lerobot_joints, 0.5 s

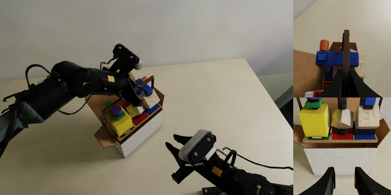R joints 74 41 -19 -64 34 80, 166 -127 248, 70 55 -46, 61 -79 -1, 29. L joints -41 96 -88 -12 45 16, 326 -34 315, 42 -55 -72, -80 -61 0, 7. Camera 4 -34 723, 57 -5 -82, -9 -100 0
{"right_j1.pos": 73.7, "right_j2.pos": 41.0, "right_j3.pos": -18.7, "right_j4.pos": -63.8, "right_j5.pos": 34.4, "right_j6.pos": 79.6, "right_grip.pos": 29, "left_j1.pos": -41.1, "left_j2.pos": 96.0, "left_j3.pos": -88.3, "left_j4.pos": -11.7, "left_j5.pos": 45.1, "left_j6.pos": 15.7, "left_grip.pos": 7}

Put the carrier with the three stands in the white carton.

{"right_j1.pos": 73.7, "right_j2.pos": 41.0, "right_j3.pos": -18.7, "right_j4.pos": -63.8, "right_j5.pos": 34.4, "right_j6.pos": 79.6, "right_grip.pos": 30, "left_j1.pos": -41.5, "left_j2.pos": 97.0, "left_j3.pos": -88.4, "left_j4.pos": -10.4, "left_j5.pos": 44.7, "left_j6.pos": 15.3, "left_grip.pos": 0}
